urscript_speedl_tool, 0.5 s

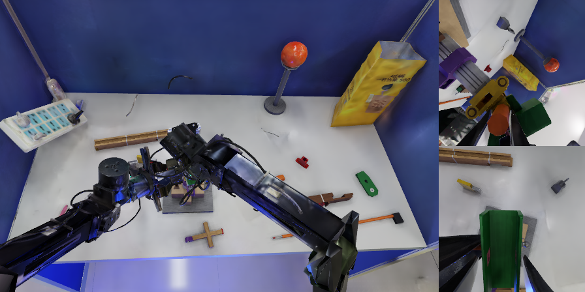R -22 666 363, -16 88 46, 94 0 33, 45. L -55 690 368, 72 34 61, -21 -72 66, 16. Camera 853, 7 84 54, 100 -8 0

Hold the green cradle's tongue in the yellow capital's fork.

speedl(in_tool([-0.001, 0.002, -0.038, 0.00, -0.01, -0.01]), a=5) # right
rq_move(122) # right
speedl(in_tool([0.000, 0.000, 0.000, 0.00, 0.00, 0.00]), a=5) # left
rq_move(248) # left
